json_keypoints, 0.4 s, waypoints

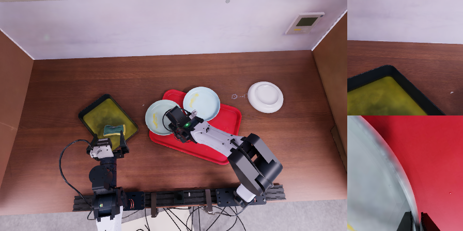R 298 3 50, 28 21 -94, -71 -60 -35, 4. L 245 272 183, 99 10 -10, 10 -100 -1, 96. Camera 29 26 908, 37 -1 -93, -4 -100 0
{"right": {"points": [264.1, -22.6, 162.0, 306.5, 10.3, 53.9, 289.4, -4.2, 45.5]}, "left": {"points": [125.8, 260.7, 195.1, 250.2, 214.7, 182.5, 239.1, 329.7, 183.4]}}

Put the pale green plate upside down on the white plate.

{"right": {"points": [289.3, -22.6, 223.2, 321.7, -11.7, 107.8, 311.9, -29.0, 105.1]}, "left": {"points": [125.8, 260.7, 195.1, 250.2, 214.7, 182.6, 239.1, 329.7, 183.6]}}
